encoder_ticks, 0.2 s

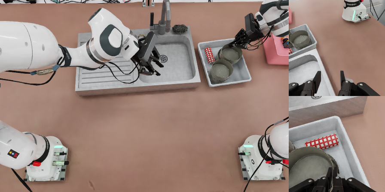R joints -1 28 -5 -116 52 129 -126, 588 -467 86, 6 58 -81, 99 -14 -3, 8. L joints -29 9 -23 -123 -59 140 107, 326 -28 268, -22 -67 -71, -92 38 -6, 41. Camera -99 33 1037, 36 1 -93, 0 -100 -1
2039,2369,1989,727,2643,3518,617,8,1722,2146,1781,645,1375,3646,3269,41

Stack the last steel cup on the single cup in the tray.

2032,2374,1999,724,2678,3537,588,0,1722,2146,1781,645,1375,3646,3269,41
